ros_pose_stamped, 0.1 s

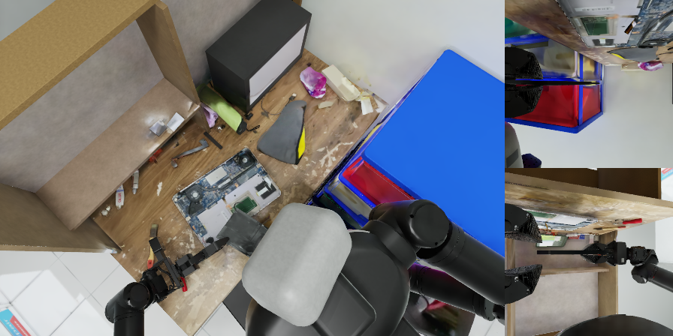R 68 -89 126, 83 56 0, 0 0 100, 29. L 244 71 126, -13 -99 -1, -1 -1 100, 6. Camera 152 40 1092, 22 -19 -96, -66 -75 0
right_pose: {position: {x: 0.0678, y: -0.0888, z: 0.1256}, orientation: {x: 0.332, y: 0.623, z: 0.625, w: 0.332}}
right_gripper: {position: 0.0289}
left_pose: {position: {x: 0.2445, y: 0.0707, z: 0.1258}, orientation: {x: 0.708, y: -0.049, z: -0.045, w: 0.703}}
left_gripper: {position: 0.0061}

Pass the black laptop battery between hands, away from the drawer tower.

right_pose: {position: {x: 0.0648, y: -0.0916, z: 0.1247}, orientation: {x: 0.336, y: 0.621, z: 0.622, w: 0.337}}
right_gripper: {position: 0.0301}
left_pose: {position: {x: 0.2443, y: 0.0707, z: 0.1258}, orientation: {x: 0.707, y: -0.049, z: -0.045, w: 0.704}}
left_gripper: {position: 0.0000}
